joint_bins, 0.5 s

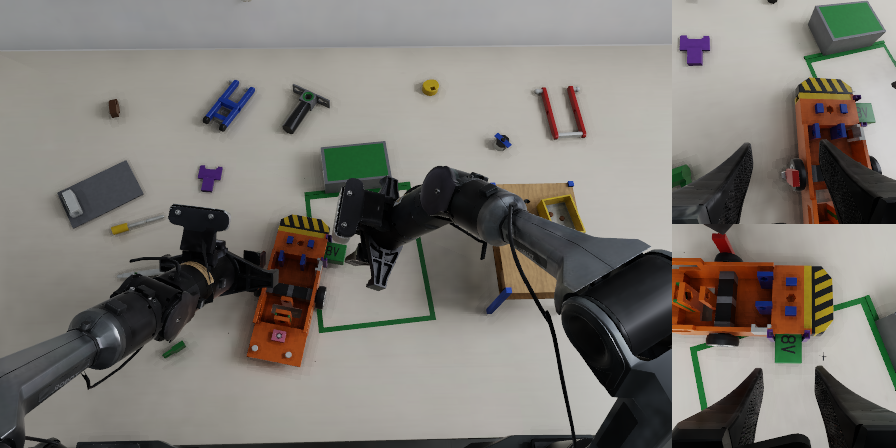R joints 28 111 -64 40 37 -82, 316 -35 67, 8 48 -87, 99 -17 -1, 43. L joints -30 91 -31 -7 0 -15, 294 134 85, 55 -28 -78, -22 -96 18, 56. Camera 3 3 850, 41 -1 -91, -2 -100 0

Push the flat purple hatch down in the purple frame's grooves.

128 128 128 128 128 128 111 150 147 141 123 57 153 119
